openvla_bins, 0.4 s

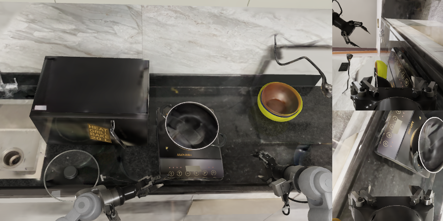R 336 207 1164, -32 -1 95, -35 -93 -12, 86. L -7 267 1186, 89 -21 41, -22 58 78, 87. Camera 1250, 5 -53 -85

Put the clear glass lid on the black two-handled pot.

128 128 128 128 128 128 255 128 128 128 128 128 129 255
